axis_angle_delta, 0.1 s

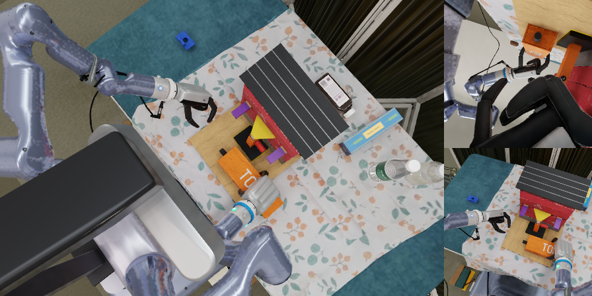R 354 -93 43, -3 60 -80, 100 -1 -4, 76, tips -36 50 130, -36 142 138, -33 84 80, -50 84 71, -68 90 65. L 345 137 133, -21 -95 -24, 93 -12 -34, 31, tips 47 64 129, 50 118 136, 39 83 80, 54 85 69, 70 91 59. Camera 247 -77 1108, 10 12 -99, 78 -62 0

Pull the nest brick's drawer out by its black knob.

right rotation: -0.52 0.69 -0.50 0.1; gripper: 3.0; thumb: 0.0 0.0 0.0; index: 0.0 0.0 0.0; middle: 0.0 0.0 0.0; ring: 0.0 0.0 0.0
left position: 0.2 -1.9 -2.6; rotation: 0.60 -0.78 -0.19 8.3; gripper: 3.8; thumb: 0.0 0.0 0.0; index: 0.0 0.0 0.0
